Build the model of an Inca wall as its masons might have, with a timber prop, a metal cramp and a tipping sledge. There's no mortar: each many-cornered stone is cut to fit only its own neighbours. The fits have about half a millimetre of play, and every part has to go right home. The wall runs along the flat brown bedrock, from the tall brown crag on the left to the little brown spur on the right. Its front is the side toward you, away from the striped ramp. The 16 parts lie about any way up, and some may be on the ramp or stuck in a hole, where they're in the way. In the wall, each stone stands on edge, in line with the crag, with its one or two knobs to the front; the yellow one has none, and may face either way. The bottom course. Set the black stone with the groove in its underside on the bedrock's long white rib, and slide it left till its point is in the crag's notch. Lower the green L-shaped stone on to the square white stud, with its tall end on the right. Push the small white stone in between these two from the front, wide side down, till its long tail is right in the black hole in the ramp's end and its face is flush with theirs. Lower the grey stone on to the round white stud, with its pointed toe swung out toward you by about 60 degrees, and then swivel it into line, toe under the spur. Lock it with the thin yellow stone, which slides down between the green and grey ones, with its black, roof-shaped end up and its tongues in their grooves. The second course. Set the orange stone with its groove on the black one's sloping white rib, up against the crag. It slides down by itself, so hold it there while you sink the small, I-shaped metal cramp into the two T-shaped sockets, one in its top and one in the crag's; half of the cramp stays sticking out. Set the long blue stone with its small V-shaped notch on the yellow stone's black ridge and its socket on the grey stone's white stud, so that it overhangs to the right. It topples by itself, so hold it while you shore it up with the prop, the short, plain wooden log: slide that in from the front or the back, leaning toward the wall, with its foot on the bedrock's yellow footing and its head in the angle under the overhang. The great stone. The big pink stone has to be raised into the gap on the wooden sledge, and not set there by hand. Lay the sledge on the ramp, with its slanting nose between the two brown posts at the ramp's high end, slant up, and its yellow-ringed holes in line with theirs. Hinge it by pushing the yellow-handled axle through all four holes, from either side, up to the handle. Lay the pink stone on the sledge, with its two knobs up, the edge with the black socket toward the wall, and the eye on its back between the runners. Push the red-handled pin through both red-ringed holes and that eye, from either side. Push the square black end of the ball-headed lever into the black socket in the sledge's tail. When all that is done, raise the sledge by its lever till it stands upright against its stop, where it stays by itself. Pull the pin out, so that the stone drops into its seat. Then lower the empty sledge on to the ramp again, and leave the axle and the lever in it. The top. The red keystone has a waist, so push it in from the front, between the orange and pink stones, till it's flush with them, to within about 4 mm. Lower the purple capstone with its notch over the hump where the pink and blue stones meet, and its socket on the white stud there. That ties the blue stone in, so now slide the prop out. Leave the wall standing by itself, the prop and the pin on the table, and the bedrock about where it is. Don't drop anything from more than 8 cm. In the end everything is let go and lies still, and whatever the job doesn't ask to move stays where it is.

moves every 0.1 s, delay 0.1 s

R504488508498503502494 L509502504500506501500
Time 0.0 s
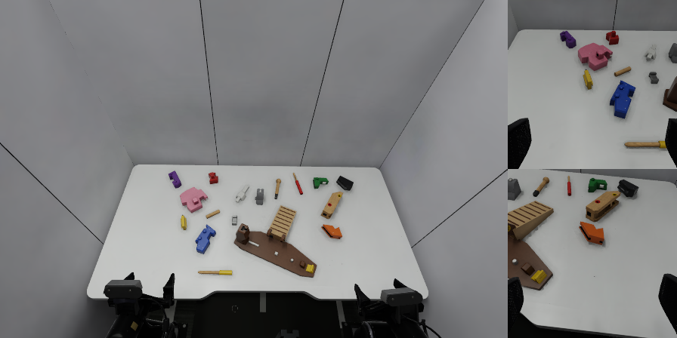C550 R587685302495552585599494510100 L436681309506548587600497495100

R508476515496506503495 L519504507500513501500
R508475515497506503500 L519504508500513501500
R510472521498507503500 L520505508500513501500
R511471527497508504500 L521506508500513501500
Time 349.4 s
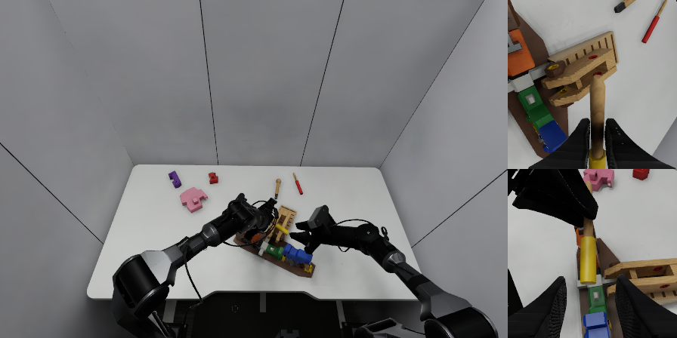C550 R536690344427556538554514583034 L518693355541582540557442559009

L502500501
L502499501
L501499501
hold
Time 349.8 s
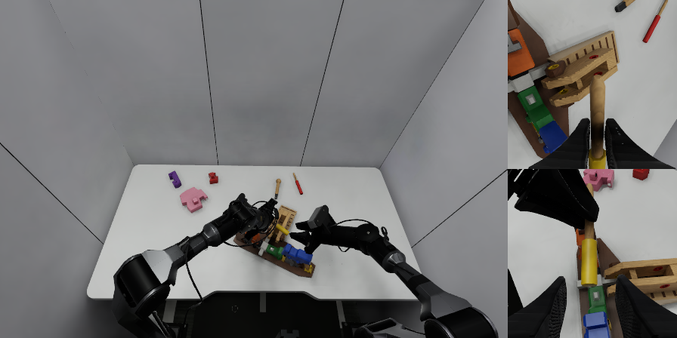C550 R536690344427556538554514583034 L518694355541582540557442559009

hold
hold
hold
R493505503501501500500
R486509505
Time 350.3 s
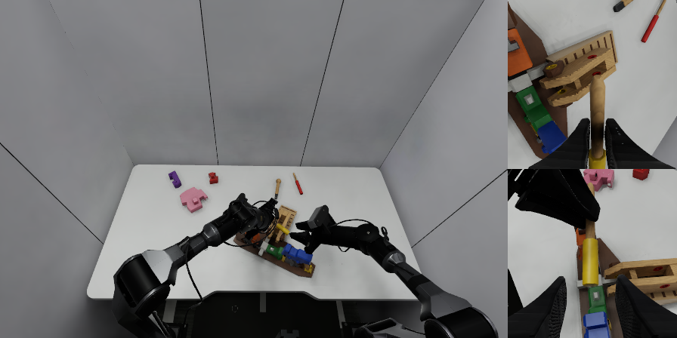C550 R536690345427556538554515583034 L519694355542581541557442558009

R488508505
R489509506
R489510506
R489509506
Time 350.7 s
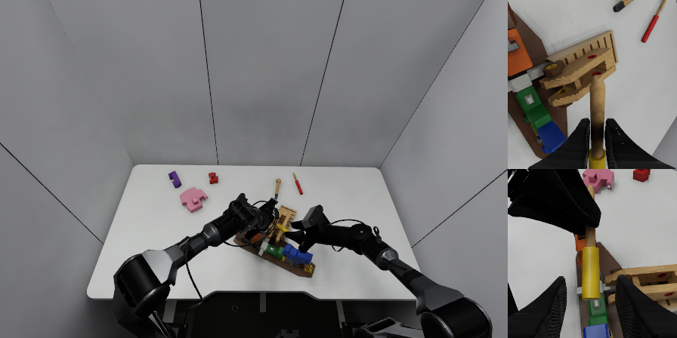C550 R532693346427556539555515582034 L519694355542581541557442558009

R493506505
R494504504
R494504504
R493505504
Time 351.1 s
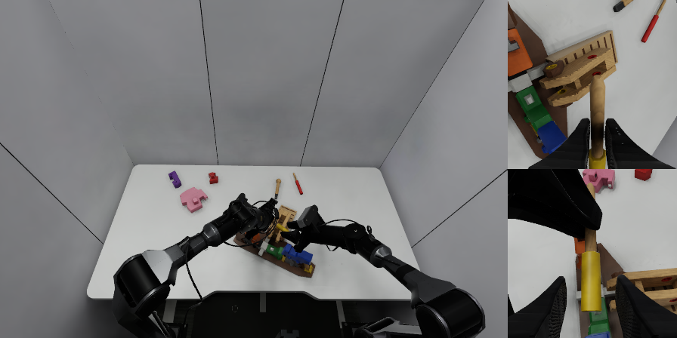C550 R530695348427556539555515582034 L519694355542581541557442558009

R493505504
R493505504
R494504504
R496502502
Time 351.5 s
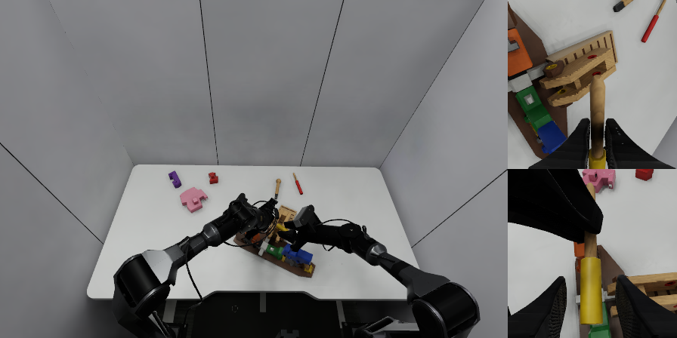C550 R528697349427556539555515582034 L519694355542581541557442558009

R498501501
hold
hold
hold
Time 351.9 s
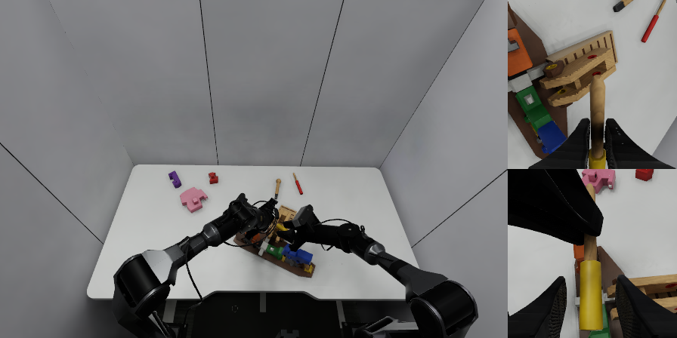C550 R527697349427556539555514582034 L519694355542581541557442558009

hold
hold
hold
R500500500501500500466
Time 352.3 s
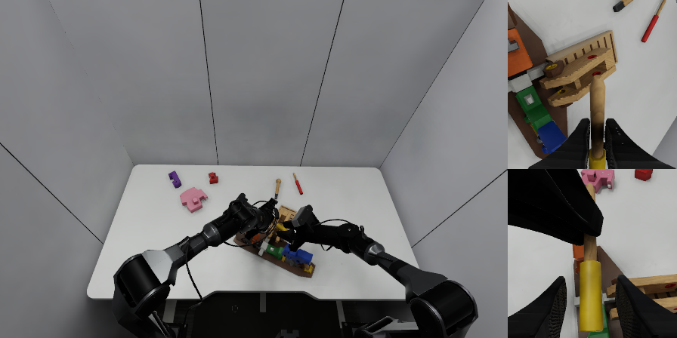C550 R527697349427556539555514582034 L519694355542581541557442558009

R500500500501500500466
R500500500500500500482
R501500500500500500486
R501500500500500500487
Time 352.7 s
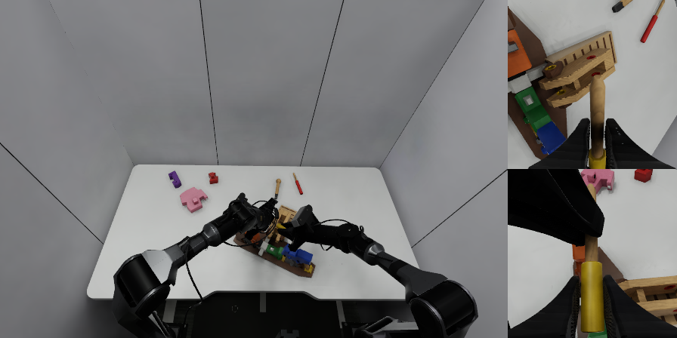C550 R527697349427556540555513582014 L519694355542581541557442558009

R501500499500500500487
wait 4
L500500500500499500523
L500500500500499500523
L500500499500500500516
hold
hold
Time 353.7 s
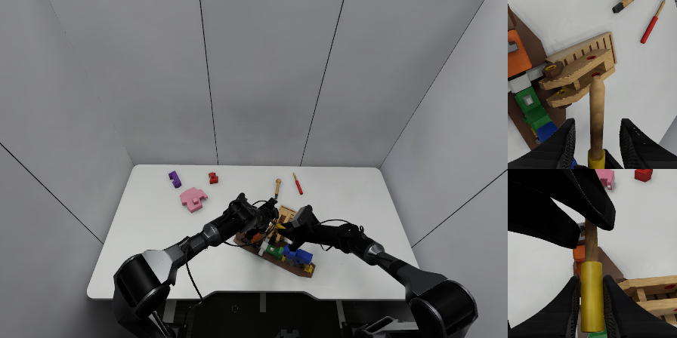C550 R527697349427556540555513582014 L519694355542581541556442558031

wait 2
L494489494
L488477488
R511495501497499501490 L479471482504506502500
R523491502494497503490 L472472480507511503500
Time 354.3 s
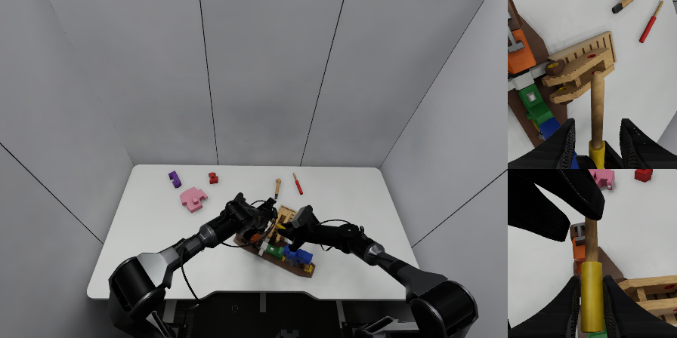C550 R527697349427556540555513583014 L516690353542581541557441558031

R524490502493497503490 L476480483507511503500
R528489498491497502490 L478486485507511503500
R534490495489497501490 L478489486508511504500
R539492493487497500490 L477489485509512504500
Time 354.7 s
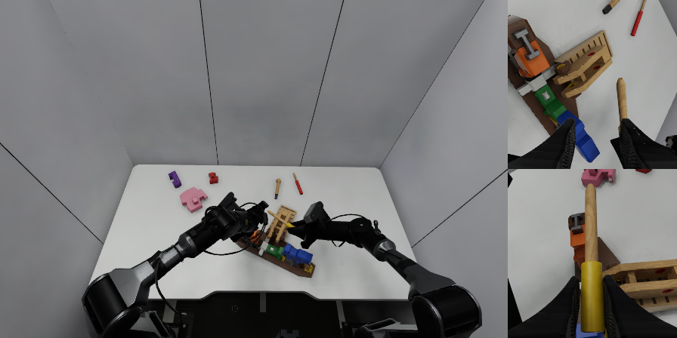C550 R536695349425557533552521583014 L509682347545578543565438544031

R540499490486497498490 L477489485510512504500
R539506488485497497490 L477490484510513503500
R537510487485498497490 L479490485510512503500
R529522491486497499490 L481491485510512503500
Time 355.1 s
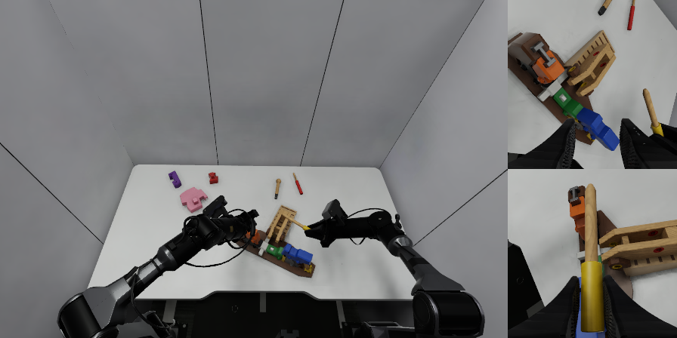C550 R549695345425563522551532580014 L501679342547576545573438528031

R521533496488496500490 L482492486511511503500
R515540499490495501490 L481493486511511503500
R509543498492495502490 L482494486511511503500
R505545496493495503490 L483494486512511503500
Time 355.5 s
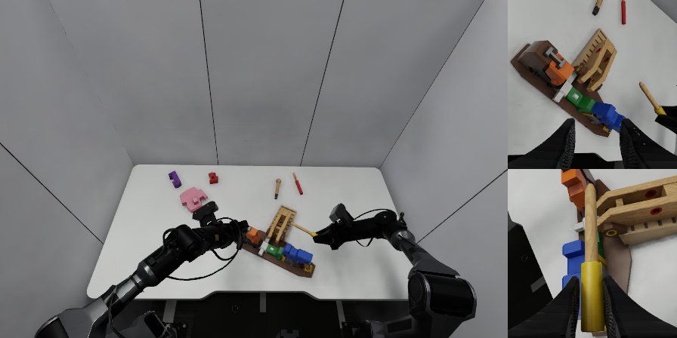C550 R556705344425565511548542578014 L494677336550573546579439511031

R502546496494495503490 L484495485512511503500
R501532499497498502490 L490496491508507501500
R500532500498499502490 L488497489510508502500
R498536499497499502490 L484498485513510503500
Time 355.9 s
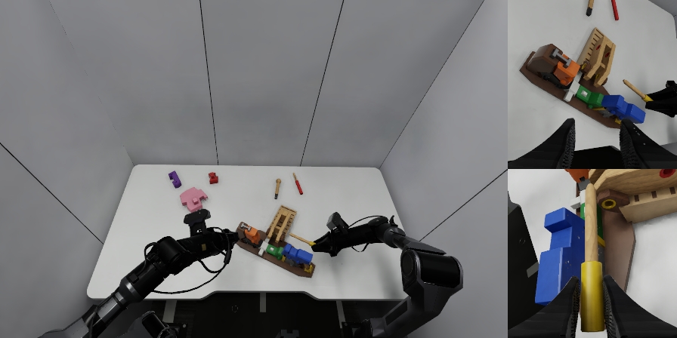C550 R557717342423564503542547578014 L489677332553570548581442496031

R498531499497500502490 L487498488511509503500
R496526501 L486500487513510504500
R493522504 L484501484515511504500
R492516505 L482504480518513506500
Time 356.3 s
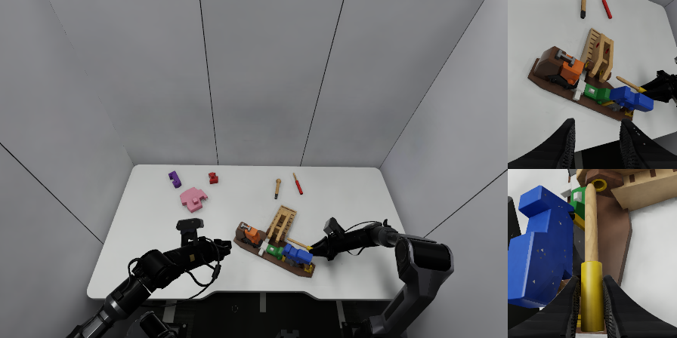C550 R556726342422562501540549577014 L483677326555566551582448478031

R492510504 L483505480519513506500
R495505502 L485507481519513507500
R497503501 L486508482519512507500
R499503501 L487509483520512507500
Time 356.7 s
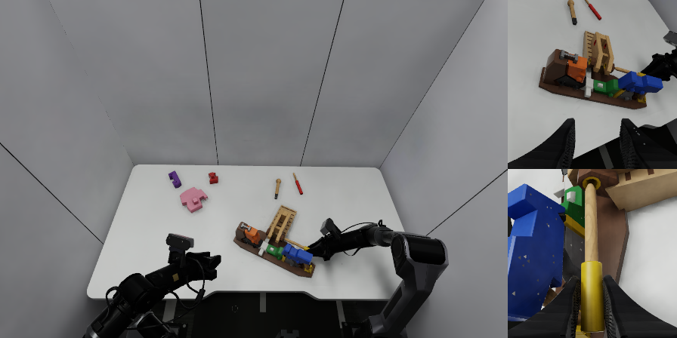C550 R554729343422562501540549577014 L476680319559559555581461456031

R499503501 L488511485519511507500
R499503501 L492507492514508505500
R499503501 L494506493513507505500
R499502501 L495506494513507505500
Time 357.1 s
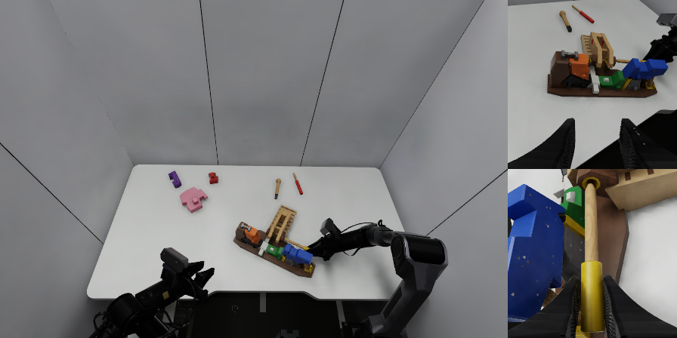C550 R554729343422562501540550577014 L472684314561554559577476442031

L495506494513507505500
L497504497510504504500
L498502498509503503500
L499502497508503502500
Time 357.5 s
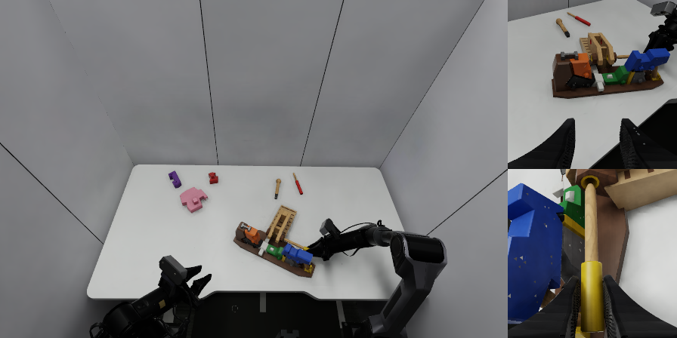C550 R554730343422562501540550576014 L470687312562550560574488434031

L499503497508503502500
L499504497508503502500
L499504497508503502500
L500502498507502502500
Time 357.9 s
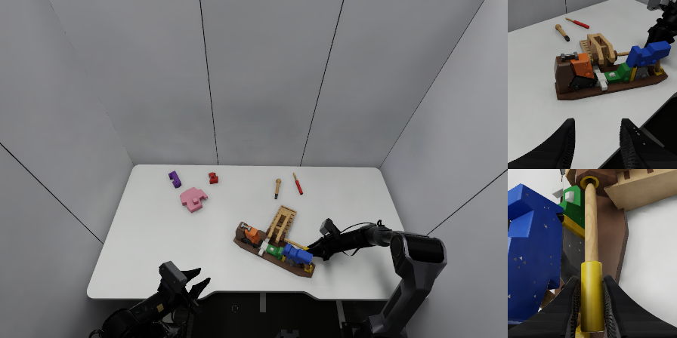C550 R554730343422562501540550576014 L469689311562548562572496430031

L501499499504501500500
L501498500
L501498500
hold
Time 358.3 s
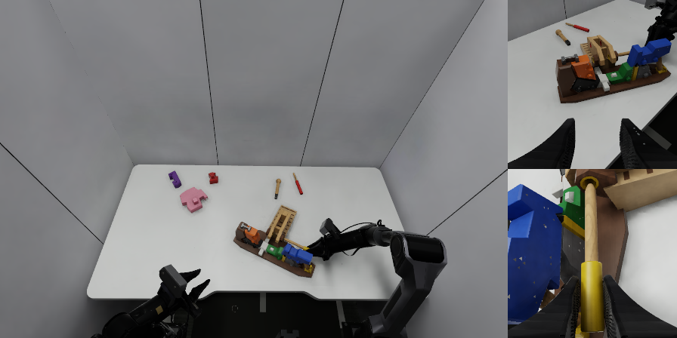C550 R554730343422562501540550576014 L469690310563546563571501429031

L500498501
L501497501
L501498501
L501498501
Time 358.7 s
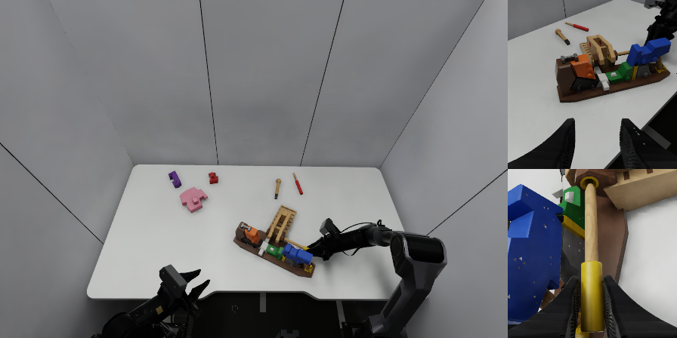C550 R554730343422562501540550576014 L469690310563546563571501429031

hold
hold
hold
hold
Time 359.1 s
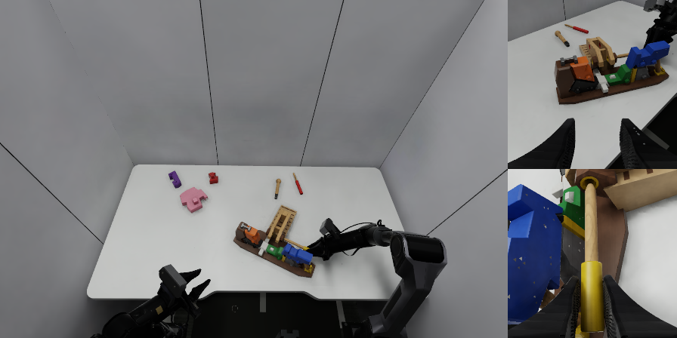C550 R554730343422562501540550576014 L469690310563545563571500429031

hold
R499500501
R498500501
R498500501
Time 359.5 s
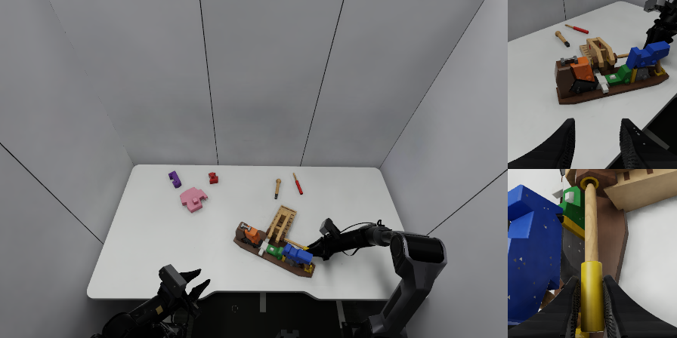C550 R554730343422562501540550577014 L469690310563545563571500429031

R498501501
R498501501
R498500501
R497500501
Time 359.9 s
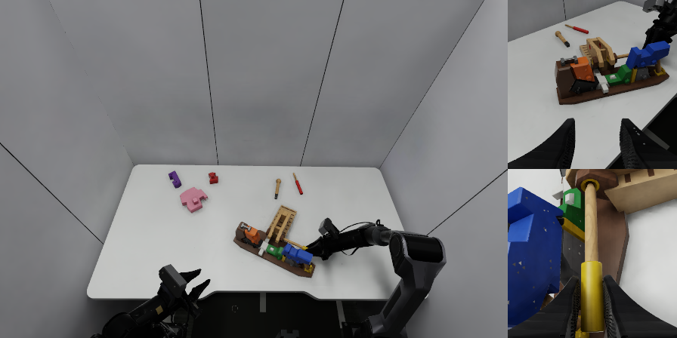C550 R553730343422562501540550577014 L469690310563545563571500429031

R497500502
R496500502
R495500503499500501490
R495500503
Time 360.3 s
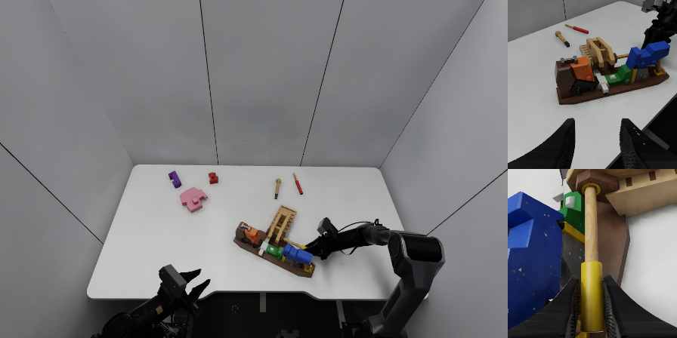C550 R552730344422562501540550577014 L469690310563545563571500429031

R494500503498500501490
R494500503
R494499503497500501490
R496499502
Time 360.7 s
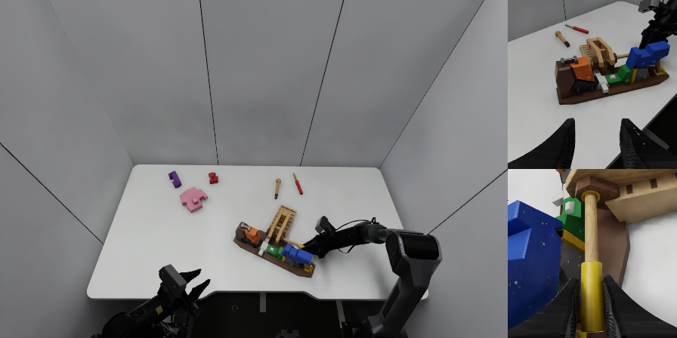C550 R550730345421562500539550577014 L469690310563545563571500429031

R498500500
hold
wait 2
R494499502497500502490
R489499505495500503490
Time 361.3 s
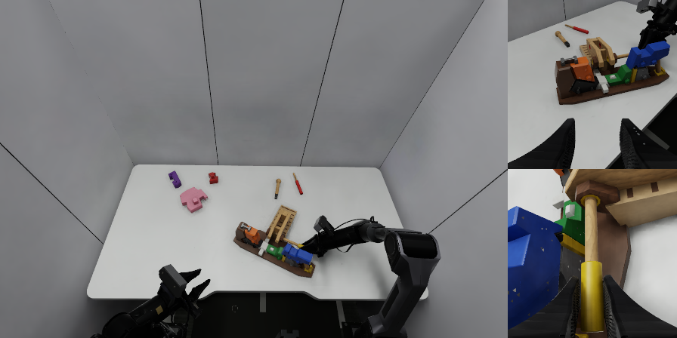C550 R549730345421561499538551577014 L469690310563545563571500429031

R485499507494500503490
R483499507494500503490
R483499507495501502490
R484499507497501501490
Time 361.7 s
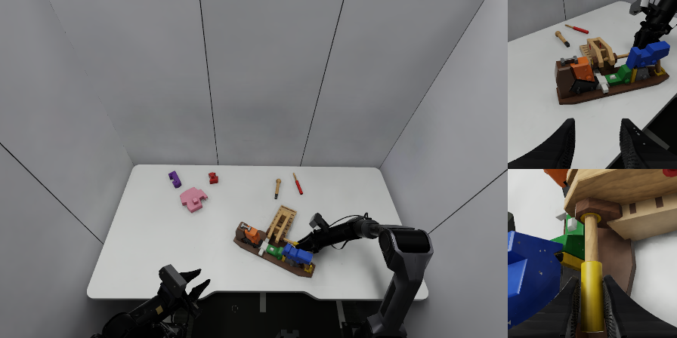C550 R544730348419559495537557574014 L469690310563545563571500429031

R485499507
R487500507
R489500506
R493500504
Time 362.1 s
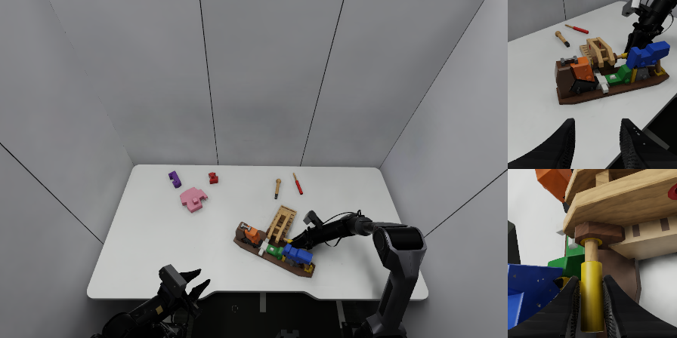C550 R540729350419558494537559572014 L469690310563545563571500429031

R494500503
R494500504
R492500504
R492500504
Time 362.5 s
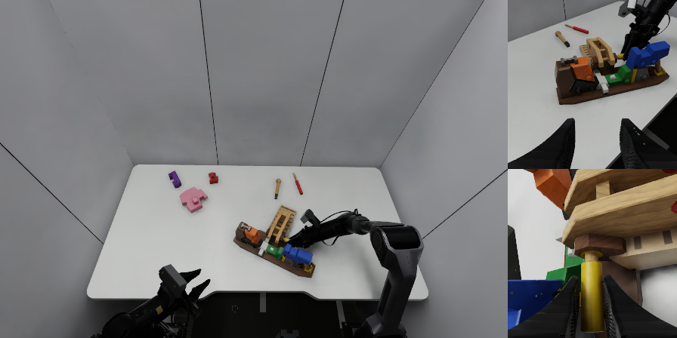C550 R537729351419558494537559572014 L469690310563545563571500429031

R494500503
R497500502
R498500501
R498500501
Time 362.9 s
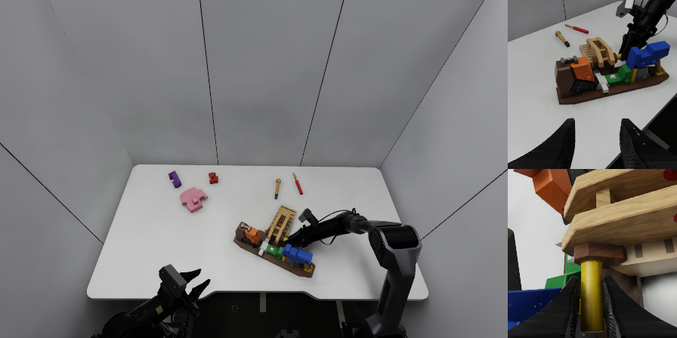C550 R536729351419558494537559572014 L469690310563545563571500429031

R498500501
R498500501
R498500501
R498500501
R498500501
R498500501
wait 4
R499500501501500500516 L500500500500500500512
R499500501501500500516 L500500500500500500512
R499500501501500500512 L500500500500500500506
R502500500
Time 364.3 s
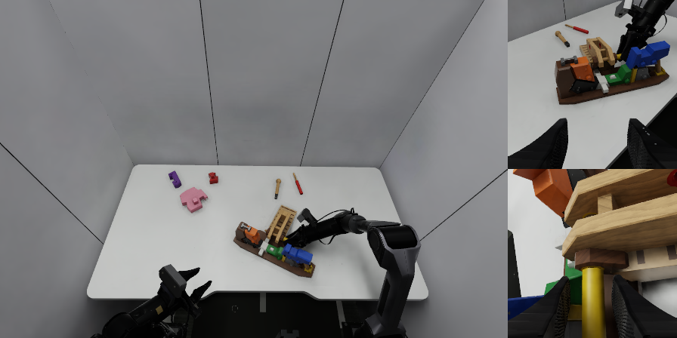C550 R535729352419558494537558572029 L469690310563545563571500429042

R504500500
R503500500
R513493500 L500500500495496496500
R524485501 L500501501489492492500
R527473497502499498500 L500501501486491490500
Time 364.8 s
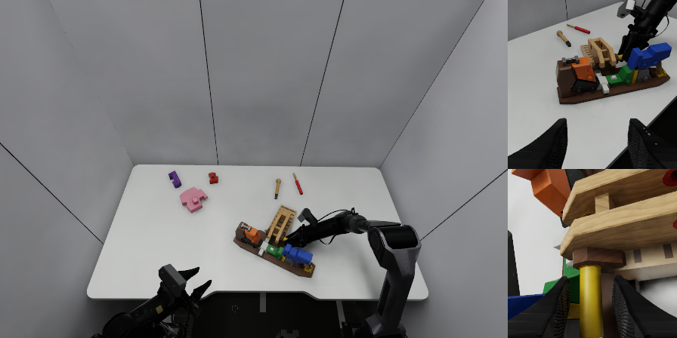C550 R537729352419558495537558572029 L469690311562545564573497431043

R524462492503499495500 L501501500485492490500
R518462489503499494500 L501499500487492491500
R511463483505500492500 L501498500488492491500
R506464478506501491500 L501498500489493491500
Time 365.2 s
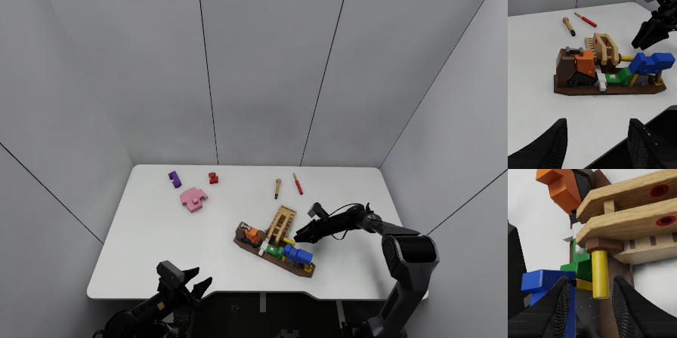C550 R544718352422563498540552575029 L469691312561548563578479441043

R503464476508502490500 L502498500489493491500
R503465476510504489500 L502497500488492490500
R504466476511505490500 L502496501488492490500
R505469477511506491500 L502496500488492490500
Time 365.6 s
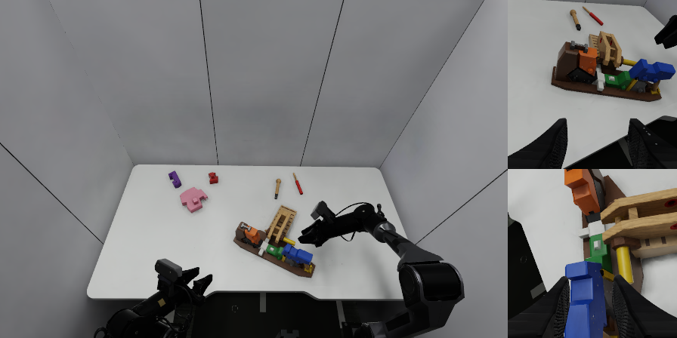C550 R545706346428569506546541579029 L469691312560550563580468450043

R507471475511507492500 L502496501488492490500
R509472473512509493500 L503496502488492489500
R509476475511509494500 L503496501489493490500
R512479473512510496500 L503495502488493490500
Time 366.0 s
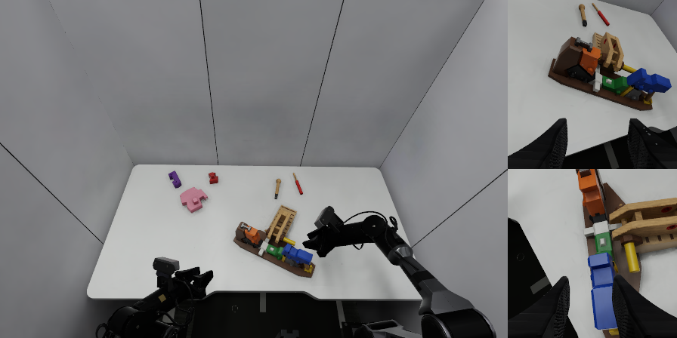C550 R547694337436574521554523581029 L470690313559552562580451465043

R514481471514512497500 L503494503488492489500
R513485474512510498500 L503494503489493490500
R516490473512512500500 L503494504488492489500
R520494470513513502500 L503493505487492488500
